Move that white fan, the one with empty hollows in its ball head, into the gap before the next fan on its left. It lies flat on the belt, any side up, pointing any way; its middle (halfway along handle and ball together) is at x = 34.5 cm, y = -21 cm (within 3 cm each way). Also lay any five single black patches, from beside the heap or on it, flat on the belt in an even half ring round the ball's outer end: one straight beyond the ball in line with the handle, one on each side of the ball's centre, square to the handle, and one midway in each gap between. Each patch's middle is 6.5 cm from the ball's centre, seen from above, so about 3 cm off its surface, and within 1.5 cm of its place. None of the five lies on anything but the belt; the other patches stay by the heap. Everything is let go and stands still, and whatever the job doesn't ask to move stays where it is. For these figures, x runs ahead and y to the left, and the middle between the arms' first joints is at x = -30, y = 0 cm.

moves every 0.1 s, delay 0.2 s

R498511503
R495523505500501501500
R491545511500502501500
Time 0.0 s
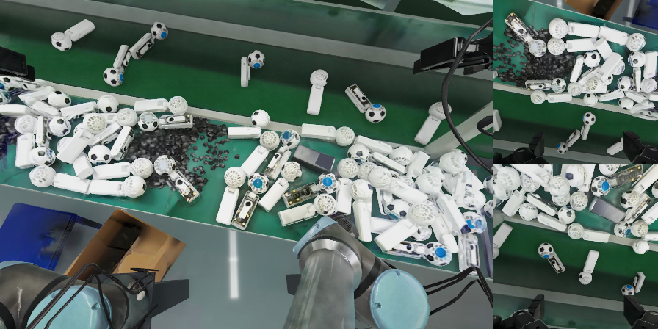C567 R585585333496587548400498495087 L404583323498588548400501494088

R488564515500504501500
R484581519501505502500
R482593522501505502500
R480600524501506502500
R479604524501506502500
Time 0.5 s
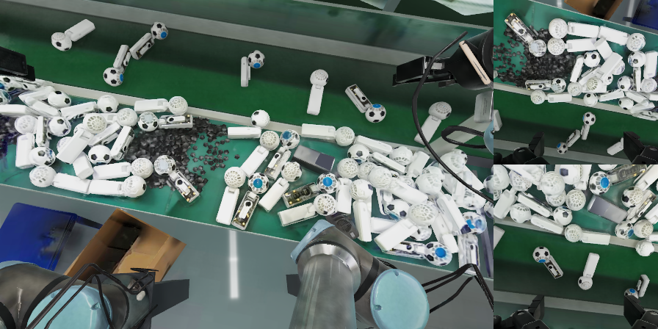C567 R582601338496587549400497498087 L404583323498588548400501494088

R478604530500506503500
R477602535500506503500
R476596546500507502500
R476591555500507501500
R477580568499509499500
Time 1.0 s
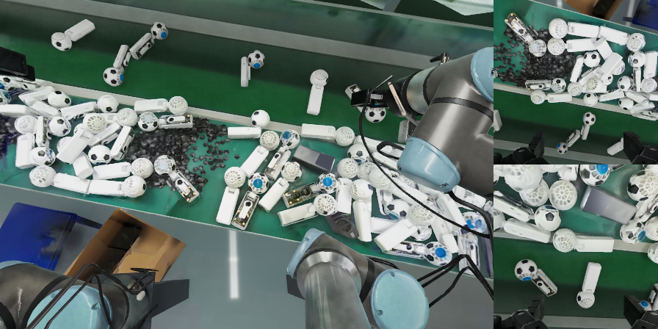C567 R576629346497587549400495504087 L404583323498588548400501494088

R477572577499509498500
R478561587498510497500
R479552595498510496500
R482547596498510496500
R484545595498510496500
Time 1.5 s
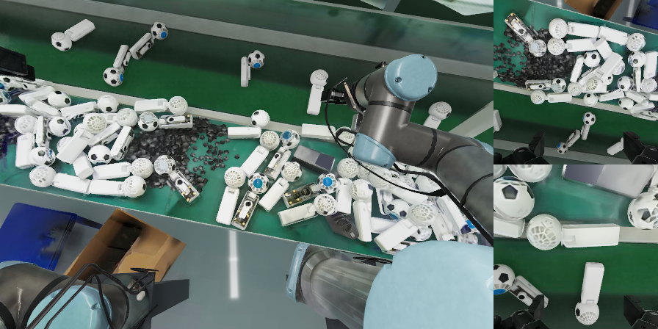C567 R570652367502588548401495513087 L404583323498588548400501494088

R489545583498508496500
R493544572499505497500
R497539554499503498500
R500533540
R501523525
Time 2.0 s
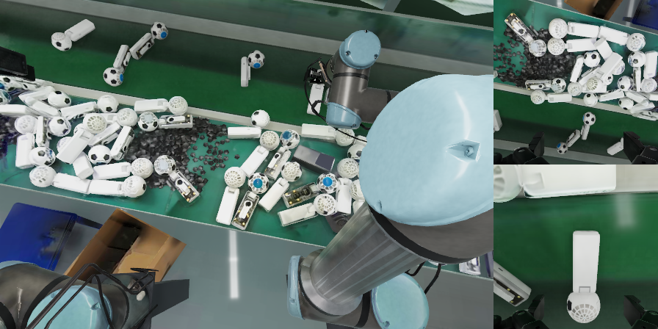C567 R566667395510588546402500522087 L404583323498588548400501494088

R501515515
R500508508
R500504504
R500502502
hold
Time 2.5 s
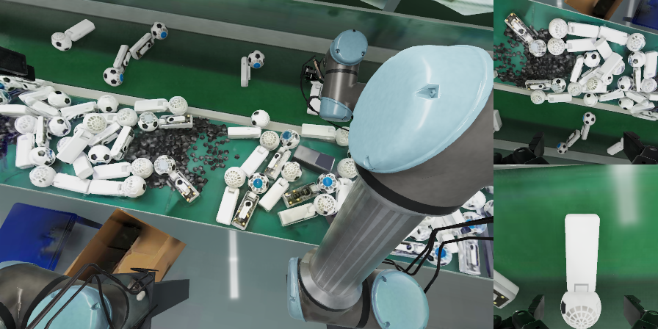C567 R567672401511589545403500523087 L404583323498588548400501494088

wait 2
R500504500
R501507500
R501511500
R501513499
R502515499500500500477
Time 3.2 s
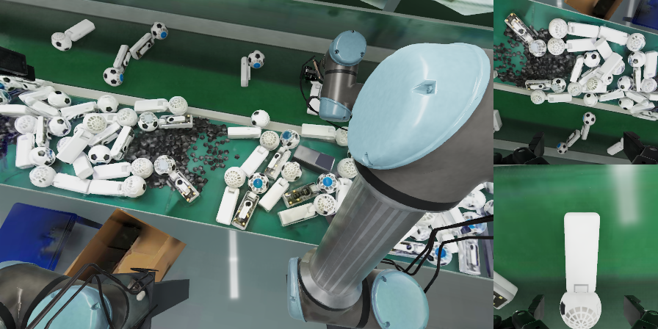C567 R567673401511588545403500523087 L404583323498588548400501494088

R502516499500500500477
R502517499500500500477
R502517499
R501515499500500500487
R501515499
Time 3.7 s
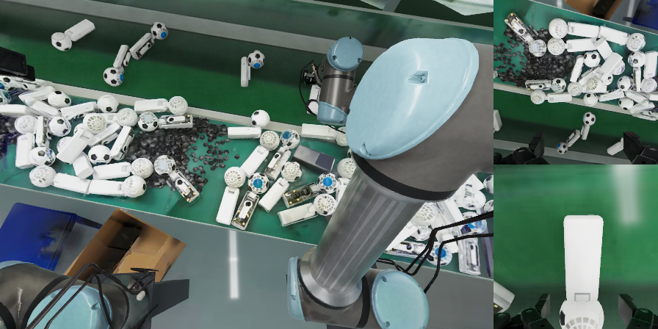C567 R567678401511588546403500523064 L404583323498588548400501494088

R501515499
R501516498
R501517498
R500515498
R500510499500500500460
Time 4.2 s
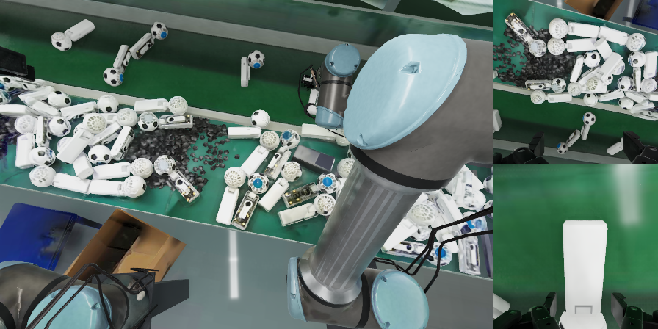C567 R567682401511588546403500523064 L404583323498588548400501494088

R500506499500499500460
R500502499500500500460
hold
R500500499500500501460
R500499499499500501460
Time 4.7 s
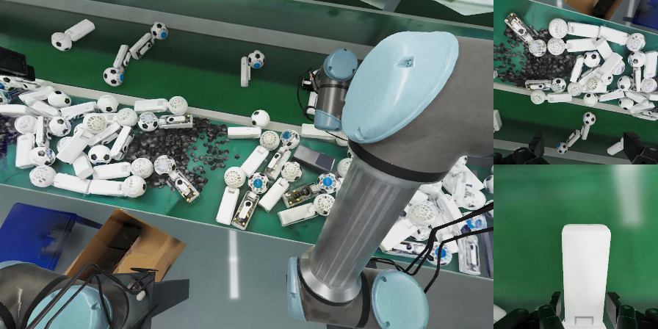C567 R567685401511588546403500522048 L404583323498588548400501494088

R500499499499500501460
R501499499499500500460
hold
R498488499500499500490
R496477499500497500490
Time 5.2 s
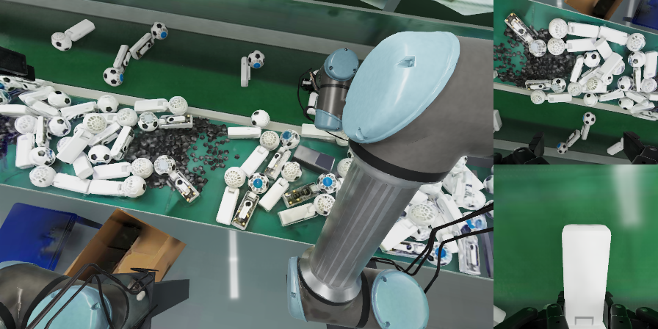C567 R567685401510588546403500522041 L404583323498588548400501494088

R475473497500495500490
R454473495500493500490
R439480493500493500490
R430487492500493500490
R438500493501494500490
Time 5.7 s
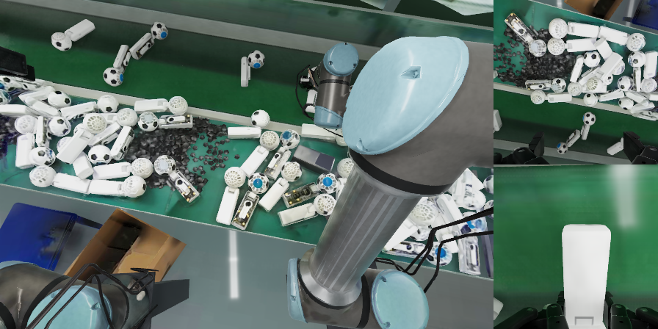C567 R560679400508589546402500518041 L404583323498588548400501494088

R448511494501495500490
R464518496501497500490
R477523498
R487519498
R494513499
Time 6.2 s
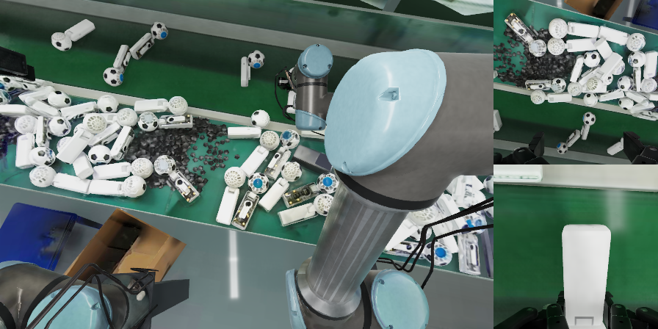C567 R544681399506588547401500513041 L404583323498588548400501494088

R497507499
R499503499
hold
hold
hold
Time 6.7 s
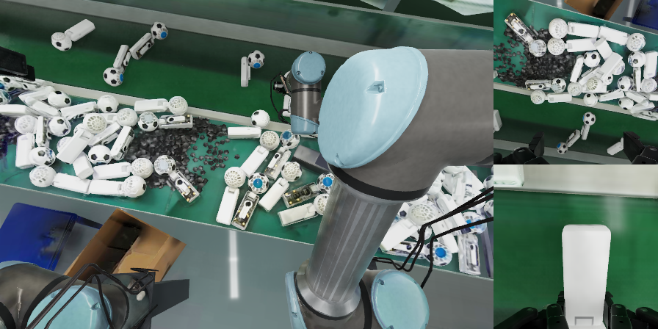C567 R543684398506588547401500513041 L404583323498588548400501494088

hold
R500500500500500500514
R500500500500500500514
R500492500500500500514
R500483501500500500514
R497464496497496499484
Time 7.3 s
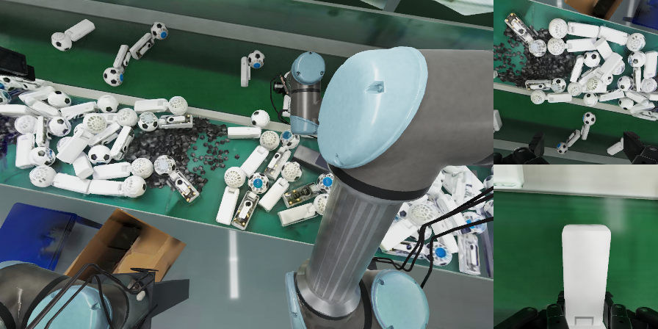C567 R543684398506588547401500513041 L404583323498588548400501494088

R494447493494492498470
R477448472490485497470
R462455453486480497470
R448468434483477497480
R439479422482475496494
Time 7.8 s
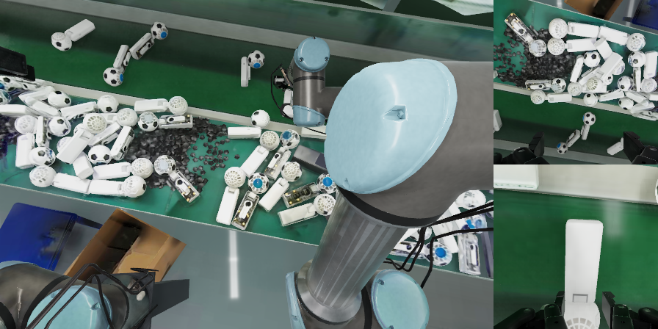C567 R540673394504591542400502505031 L404583323498588548400501494088

R435488415481475496500
R433492412481474496500
R432495410481474496500
R432496410481474496500
R434497411481474496500
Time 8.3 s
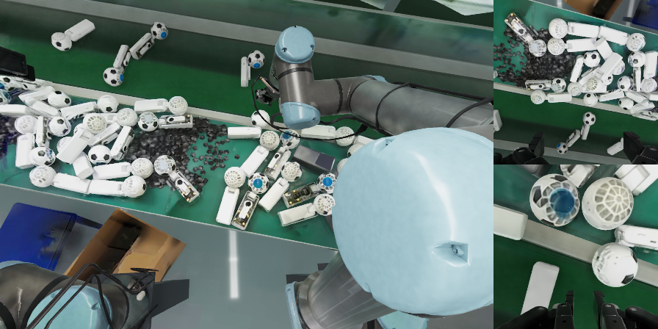C567 R521668371499597524402504478025 L404583323498588548400501494088

R435499413482475496500
R445508426484478497500
R453517438487482497500
R468523457491487498500
R479527473494492499500
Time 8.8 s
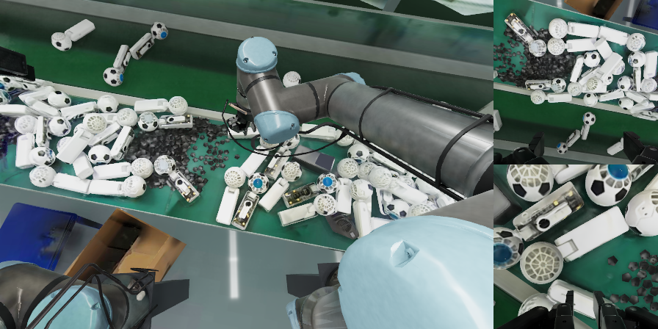C567 R502669346499600505411502454025 L404583323498588548400501494088

R488521484497496499500
R494515492
R497509496
R499505498
R500502499
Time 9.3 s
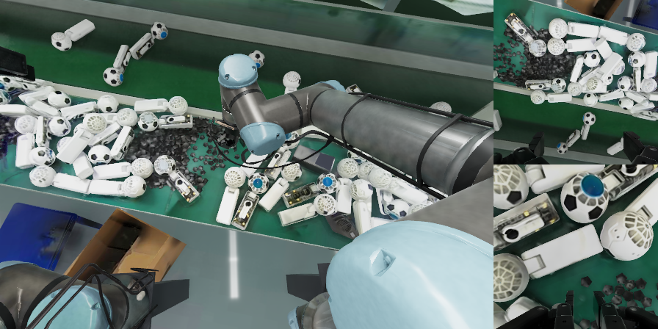C567 R497675339500600500414500448025 L404583323498588548400501494088

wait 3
R498509500
R496517499
R494528499
R494535499500499500500
R495534499
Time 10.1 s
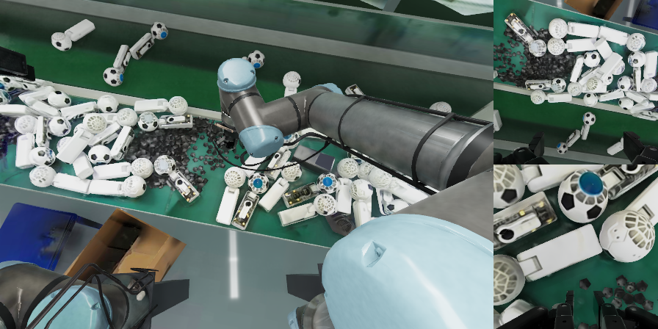C567 R496678339500600500414500448025 L404583323498588548400501494088

R497530499
R498521499
R499513500
R499507500
R500503500
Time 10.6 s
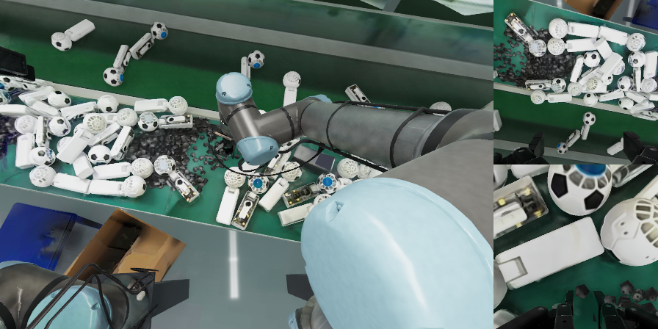C567 R495687339500600500415500448025 L404583323498588548400501494088

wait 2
R500501500
R500502500
R500503500
R500503500
R500503500
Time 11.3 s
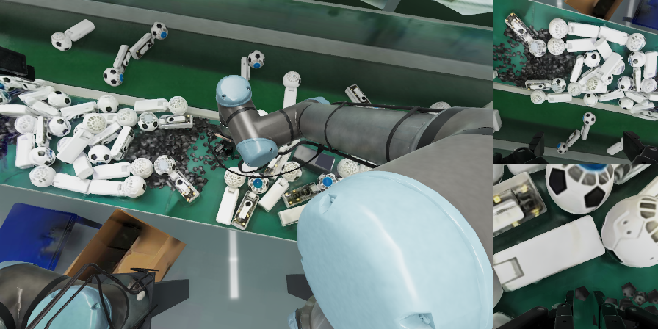C567 R495688338500600500415500448025 L404583323498588548400501494088

R500503500
R500504500
R500504500
R500504500
R500504500
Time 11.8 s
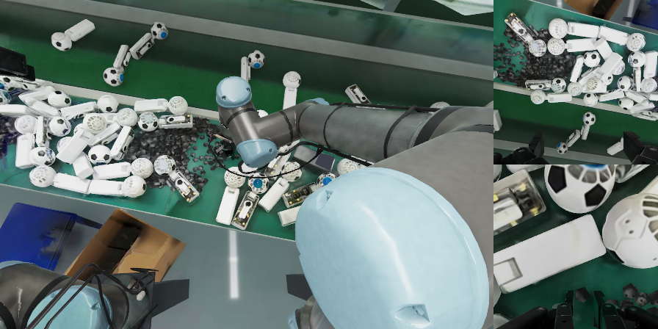C567 R495689338500600500415500447025 L404583323498588548400501494088

R500503500
R500500500
hold
R500499500
R500498499
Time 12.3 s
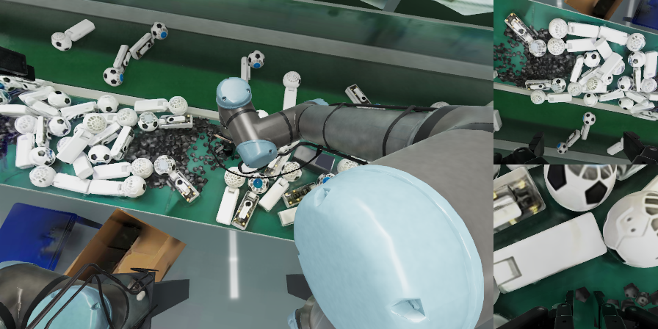C567 R495689339500600501415501447025 L404583323498588548400501494088

R500497500
R500496500
R499496501
R499496501
R499497501
R500498501
R500498501
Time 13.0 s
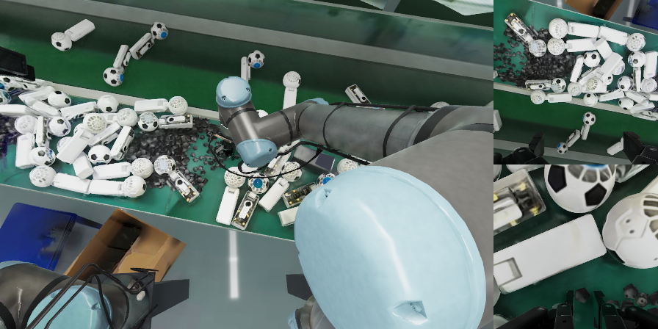C567 R495689338501600500415500447025 L404583323498588548400501494088

R500498501
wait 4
R500501499
R500502499
R500502499
R500502499
R500502499
R500502498
R500502499
R500502499
hold
hold
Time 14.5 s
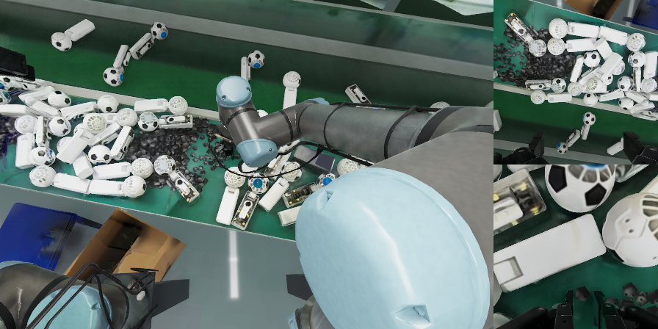C567 R495689339500600500415500447025 L404583323498588548400501494088

hold
hold
R500500500500500501475
R500499500500500501475
R500499500500500501475
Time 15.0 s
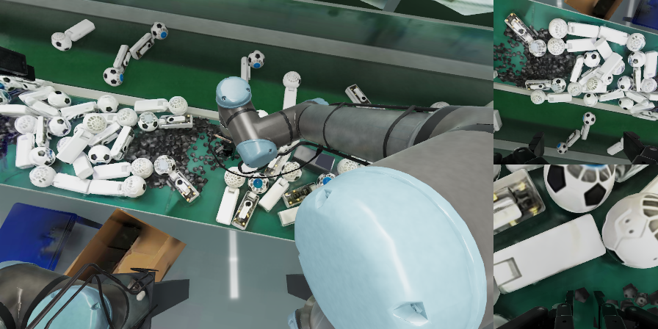C567 R495689338500600500415500447025 L404583323498588548400501494088

hold
R501499500500500500484
R500499500500500500484
R500499500500500500484
R500487500
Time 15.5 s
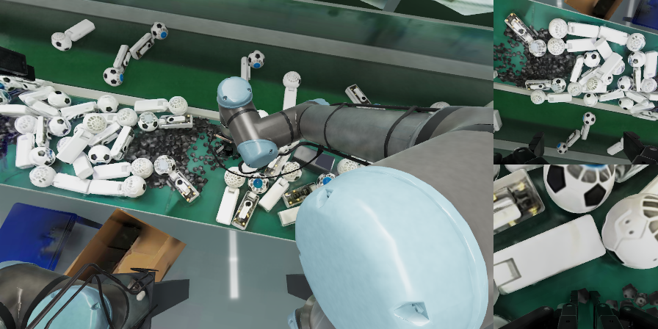C567 R495689338500600500415500447016 L404583323498588548400501494088

R500475500
R503453503500512500490
R505435506500524500490
R520437521500538500490
R533443536500548500490
R550461553500553500490
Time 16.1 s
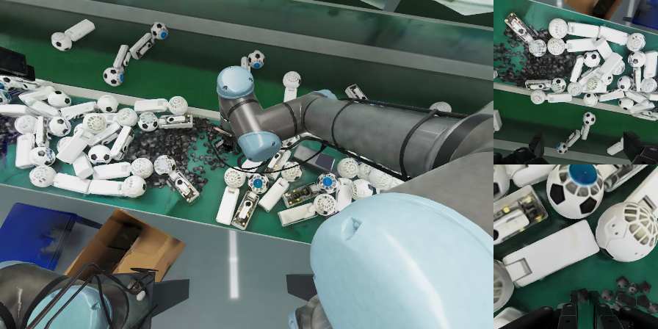C567 R496677339500600500409500458016 L404583323498588548400501494088

R562477566500555500490
R571488575500556500490
R575496580500556500490
R578500582499557500490
R579502583499557500490
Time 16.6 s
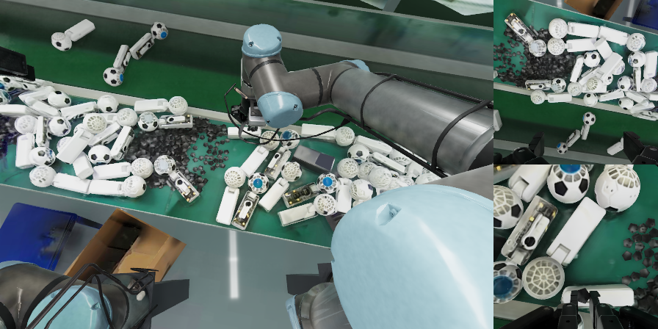C567 R510668355500600500400500506016 L404583323498588548400501494088

R580503583499557500490
R580503583500557500490
R580504583500557500490
R580504583500557500490
R577508581500557500490
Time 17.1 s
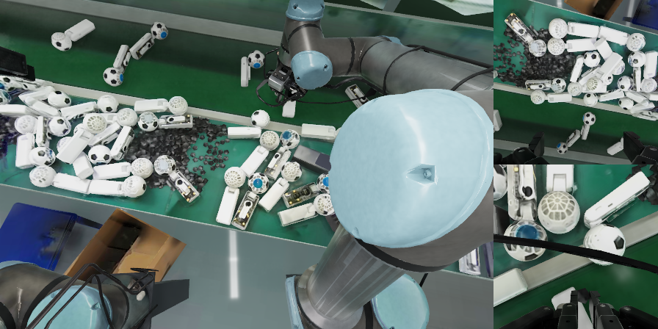C567 R536668382500600500425500566016 L404583323498588548400501494088

R575513579499557500490
R560530563499544500490
R546546548499531500490
R529552530500518500490
R516553517500510500490
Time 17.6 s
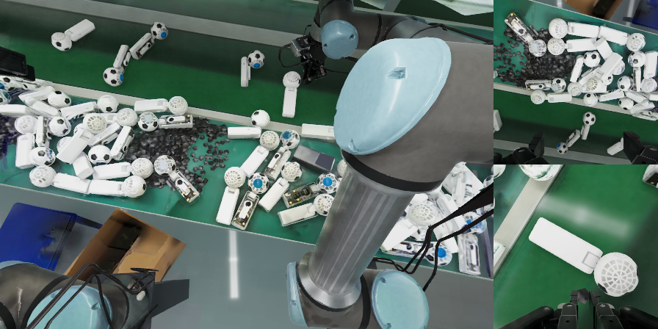C567 R556671403500600500466500594016 L404583323498588548400501494088

R508546509500505500490
R504538504
R501528501
R500518500
R500511500
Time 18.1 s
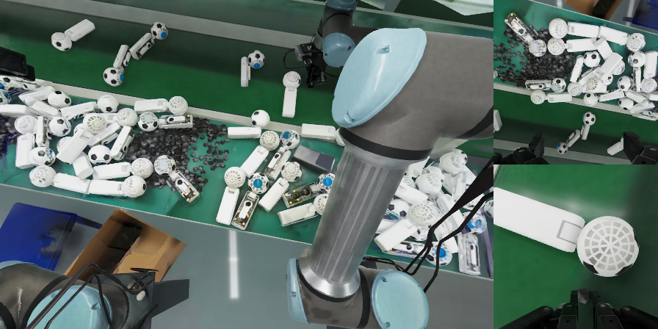C567 R561685409500600500478500598016 L404583323498588548400501494088

R500507500
R500505500
R500503500
R500502500
hold
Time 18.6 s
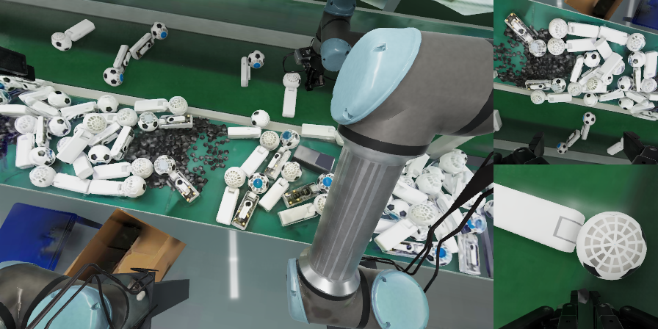C567 R561688409500600500478500598016 L404583323498588548400501494088

hold
hold
hold
hold
R500499500500500500514
R500499500500500500507
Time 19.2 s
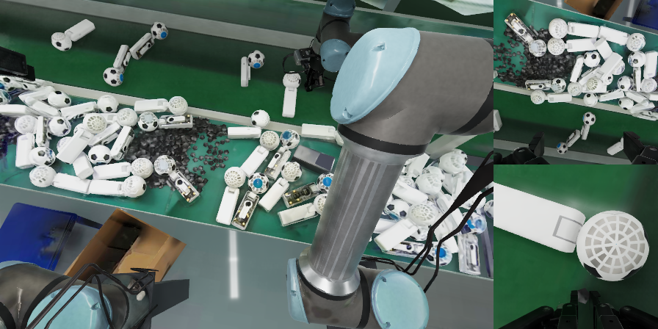C567 R561688409500600500478500598016 L404583323498588548400501494088

R500490500500500500507
R500482500500500500507
R498461498500499500506
R495442497
R476440482500498500500
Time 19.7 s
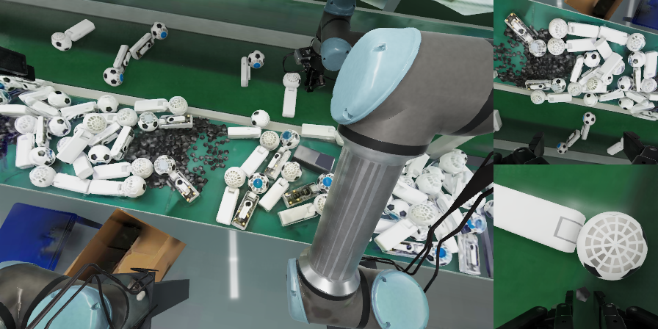C567 R561686409500600500478500598023 L404583323498588548400501494088

R457443467501497500500
R438458452501496500500
R424473441500496500500
R416484435500496500500
R412491432500496500500
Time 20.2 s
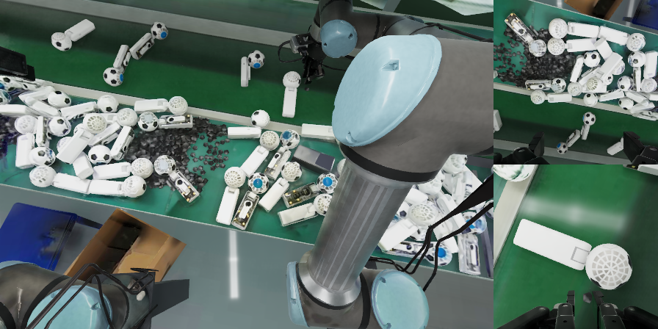C567 R551670401500600500476500597023 L404583323498588548400501494088

R411495430500496500500
R410497429500496500500
R410497429500496500500
R410498429500496500500
R410498429500496500500
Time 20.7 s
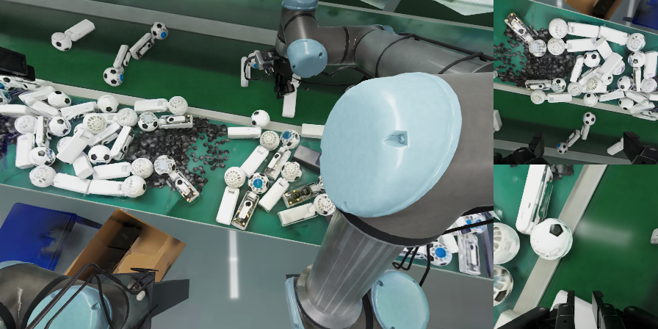C567 R524668381500600500472500596023 L404583323498588548400501494088

R410498429500496500500
R413503431500496500500
R416507433500496500500
R432522446500497500500
R448535458
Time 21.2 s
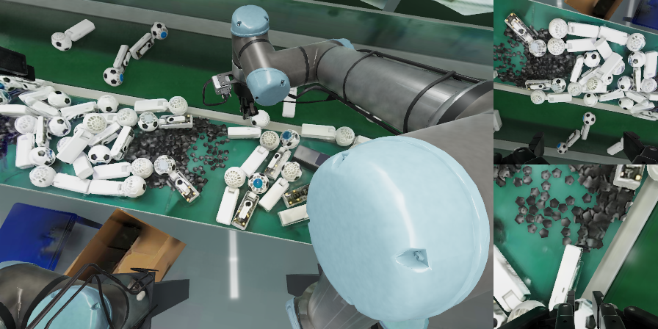C567 R499667362500600500468500595023 L404583323498588548400501494088

R466539473
R480539483
R490529491
R495519495
R498511497
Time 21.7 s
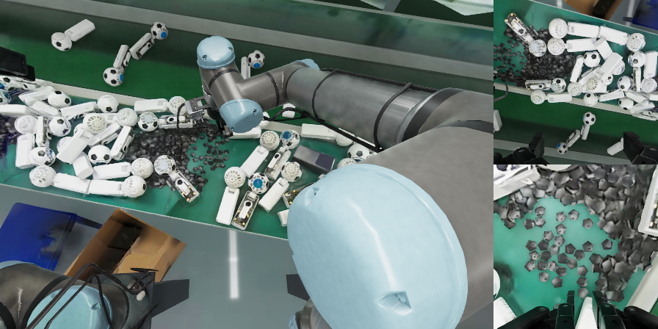C567 R484676351500600500466500594023 L404583323498588548400501494088

R499506498
R499504498
R500503499
hold
hold
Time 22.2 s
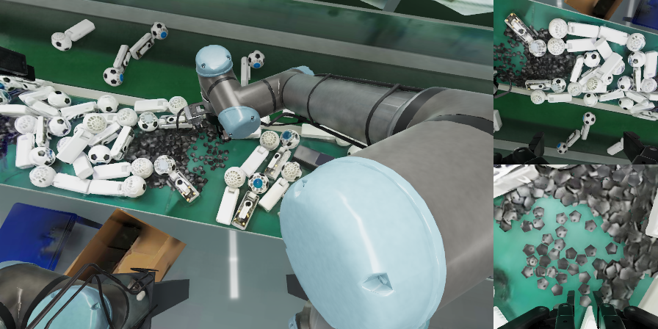C567 R484679350500600500466500594023 L404583323498588548400501494088

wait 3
R499507502
R499516503
R499523504
R499527503
R499524502
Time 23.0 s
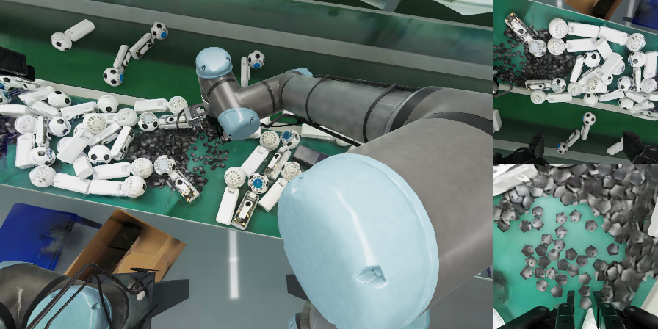C567 R483681350500600500466500594023 L404583323498588548400501494088

R500519502
R500513501
R500509501
R500506500
R500503500
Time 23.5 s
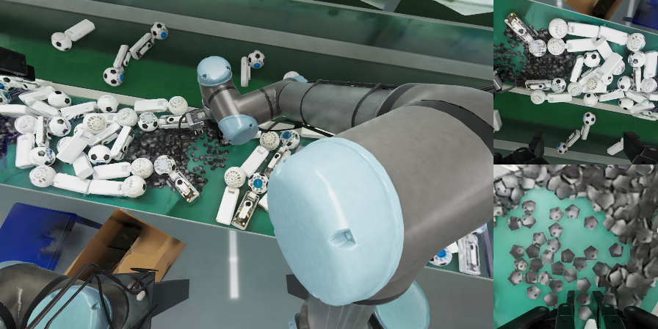C567 R483688350500600500466500594023 L404583323498588548400501494088

hold
hold
hold
hold
hold
hold
R500501500
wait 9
R500500500500500500477
R500500500500500500477
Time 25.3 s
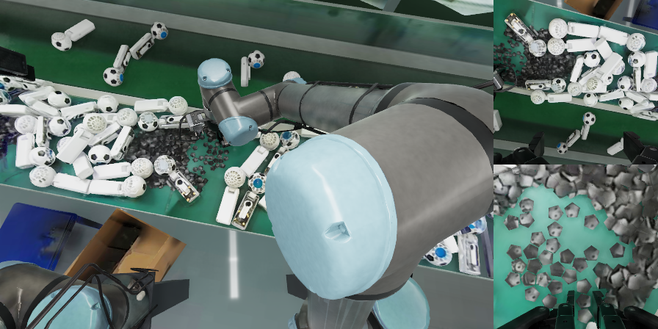C567 R483689350500600500466500594023 L404583323498588548400501494088

R500500500500500500477
hold
R500500500500500500484
R500500500500500500484
R500488500500500500484
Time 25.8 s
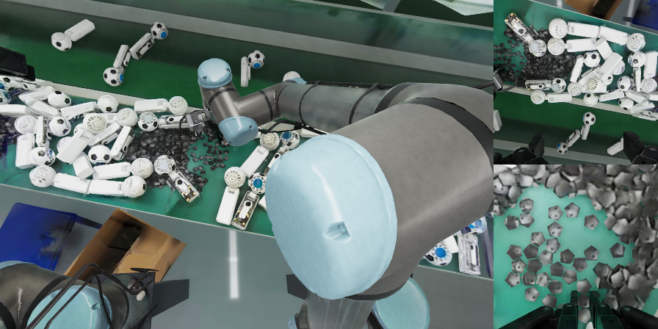C567 R483689350500600500466500594016 L404583323498588548400501494088

R500475500
R504451503500497500490
R507429508501494500490
R526432526501490500490
R544441542501487500490
R561460558501486500490
R572476568500486500490
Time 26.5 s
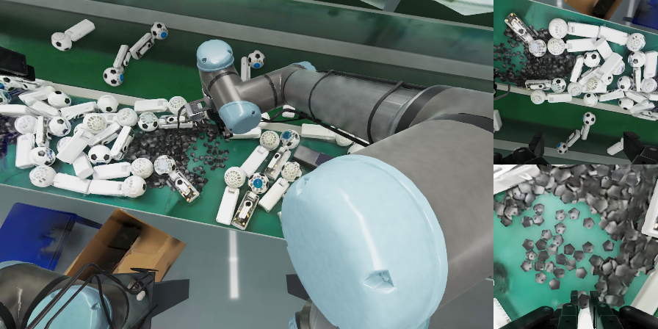C567 R485676353500600500462500593016 L404583323498588548400501494088

R579487574500486500490
R583494577500486500490
R585499579500486500490
R586500579500486500490
R586501580500487500490
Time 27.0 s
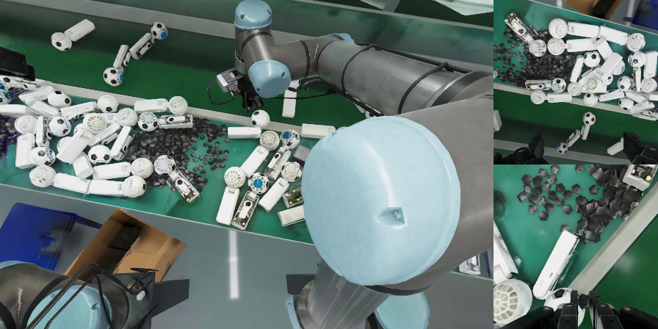C567 R506668372500600500449500586016 L404583323498588548400501494088

R586501579500487500490
R586501579500487500490
R586501579500486500490
R585505579500486500490
R584510578500486500490
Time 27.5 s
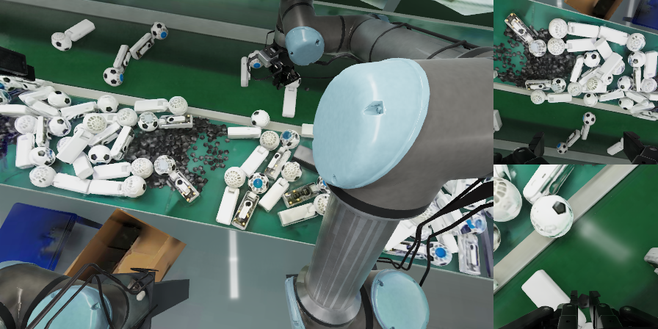C567 R534668399500600500437500577016 L404583323498588548400501494088

R569527563500489500490
R553544548500492500490
R534550530500495500490
R520551518
R510544510
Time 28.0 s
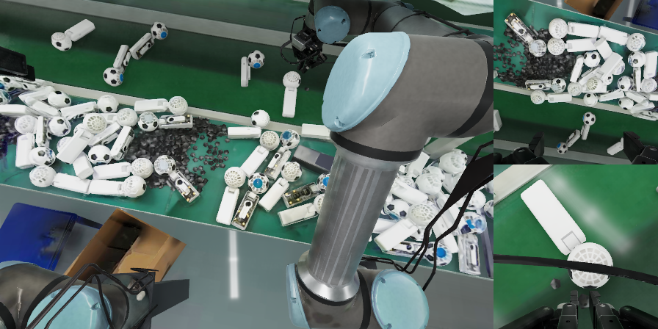C567 R554674417500600500428500570016 L404583323498588548400501494088

R505536505
R503526502
R502516500
R501509500
R501505500
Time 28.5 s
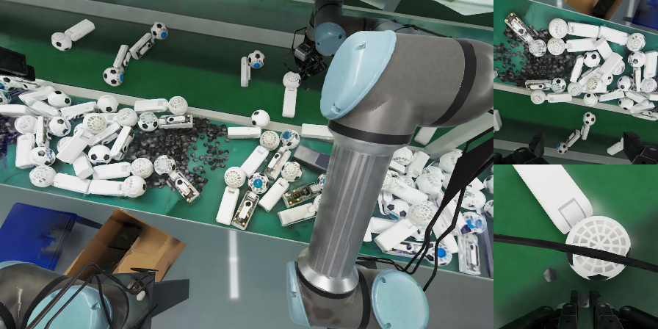C567 R557687420500600500427500568016 L404583323498588548400501494088

R500502500
hold
hold
hold
hold
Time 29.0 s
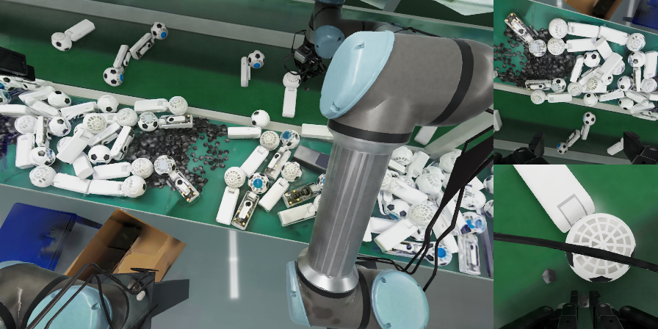C567 R557688420500600500427500568016 L404583323498588548400501494088

R500500500500500500514
R500500500500500500507
R500492500500500500507
R500483500500500500507
R498461498500497500506
R496440497501494500500
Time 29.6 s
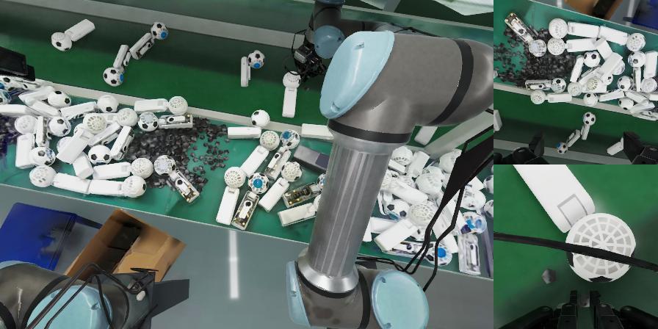C567 R557688420500600499427500568026 L404583323498588548400501494088

R479437480501489500500
R461440462501484500500
R444456445501481500500
R432471432500479500500
R425482425500479500500
